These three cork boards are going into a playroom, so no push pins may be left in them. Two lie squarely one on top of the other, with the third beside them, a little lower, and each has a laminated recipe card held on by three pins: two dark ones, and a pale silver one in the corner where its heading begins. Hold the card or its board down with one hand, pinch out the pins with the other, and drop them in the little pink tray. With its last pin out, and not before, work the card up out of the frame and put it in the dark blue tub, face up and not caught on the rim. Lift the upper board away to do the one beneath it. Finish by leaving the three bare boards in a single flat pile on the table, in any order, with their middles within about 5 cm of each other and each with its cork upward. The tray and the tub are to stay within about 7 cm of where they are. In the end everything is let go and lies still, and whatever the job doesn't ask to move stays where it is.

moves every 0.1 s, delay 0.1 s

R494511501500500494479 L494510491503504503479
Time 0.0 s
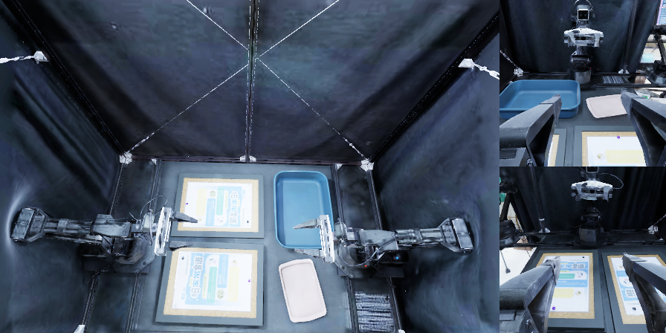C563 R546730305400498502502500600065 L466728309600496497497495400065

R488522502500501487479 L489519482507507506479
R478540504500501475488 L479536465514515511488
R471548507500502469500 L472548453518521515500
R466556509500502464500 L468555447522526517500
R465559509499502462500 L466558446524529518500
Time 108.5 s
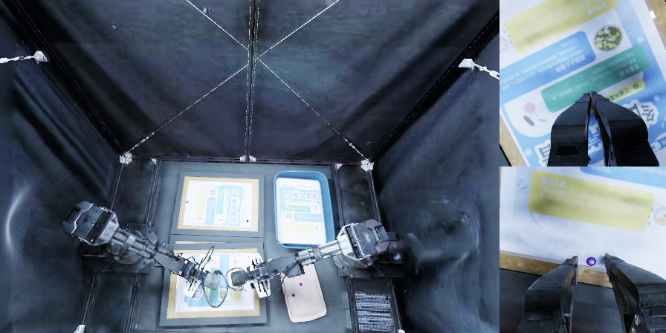C563 R511797279468595494477499597026 L472798276541590483462500407000

R508512503 L488512505
R506510503 L490510504
R506509502 L492508503
R507509503 L492507503
R506508503 L492507503
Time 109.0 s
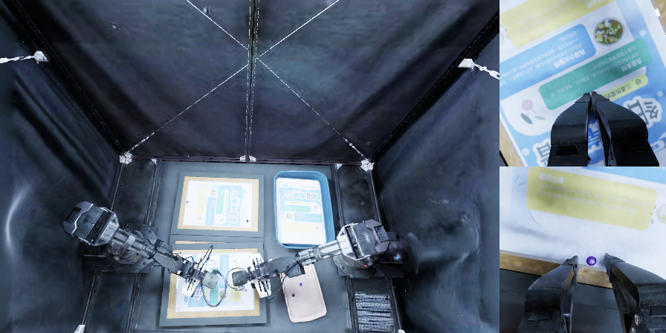C563 R511798279468594494477499597026 L471800277542589483462500408000

R506509503500500498494 L492507503
R505508502500500498494 L492507503
R506508503500500498491 L492507503
R506508503501499498493 L492507503
R505508504501499498492 L492507503
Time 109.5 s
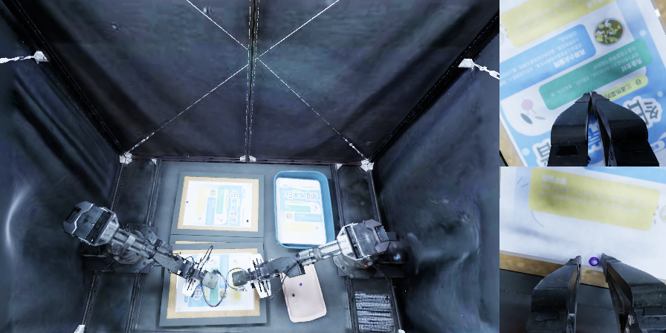C563 R511798279467594492477500597018 L471800277542589483462500408000

R505508505501500498494 L492507503
R506508505501500497493 L493506503
R506508505501500497495 L493506503
R506508504501500497495 L494506503
R506509503501500497500 L493506503
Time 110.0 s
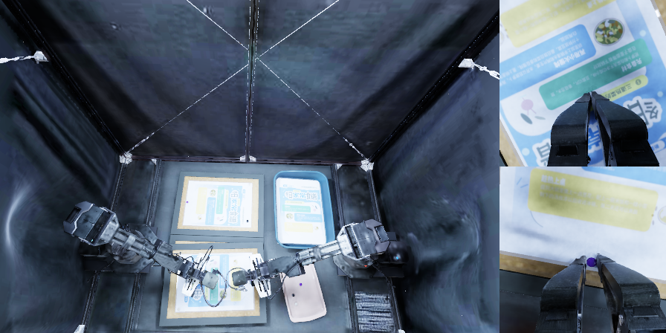C563 R511798279467594493477499597009 L471800277542589483462500407000

R506508503501500497492 L493506502
R506508503501500497492 L493506503
R506508503501500497492 L493506503
R505508503 L493506503
R506508503 L493506503
R506508503 L493506503
R506508503 L493506503
R506508503 L493506503
R506508503 L493506503
R505507502 L493506503
R506508503 L493507503
R505508503 L493506503
R506508503 L493506503
R505507503 L493506503
R505508503 L493506503
R503504501 L493506503
R500499500 L494506503
R499496500 L493506503
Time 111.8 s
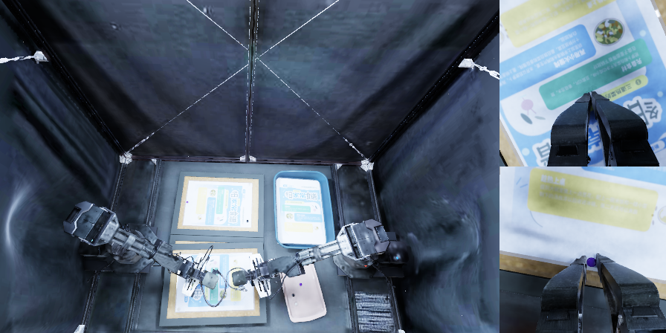C563 R511798279467594493477499597009 L471800277542589483462500407000

R499495501 L493506503
R499489501 L493506503
R499483500 L493506503
R511472500499499504492 L493506502
R525463501498498507492 L493506501
